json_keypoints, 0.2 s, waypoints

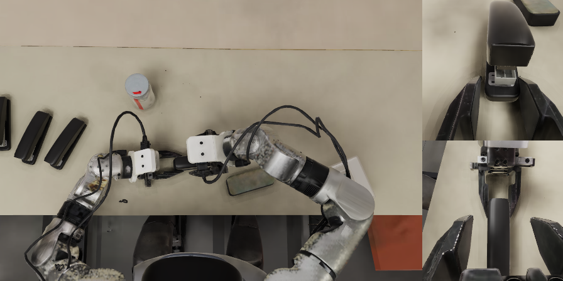R 240 12 87, -12 69 -72, 99 16 -1, 52. L 234 48 9, 13 -91 -38, -99 -14 0, 29. Camera 153 -2 855, 16 -3 -99, 3 -100 3
{"right": {"points": [253.8, -70.6, 172.9, 204.5, 6.3, 87.3, 275.3, 17.9, 86.9]}, "left": {"points": [218.3, 157.8, 55.2, 209.9, 44.7, 9.1, 258.2, 51.7, 9.0]}}

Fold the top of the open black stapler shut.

{"right": {"points": [255.5, -70.5, 174.6, 205.3, 7.2, 90.0, 276.8, 18.9, 89.3]}, "left": {"points": [218.1, 157.9, 55.2, 224.2, 46.9, 9.0, 244.0, 49.8, 9.0]}}
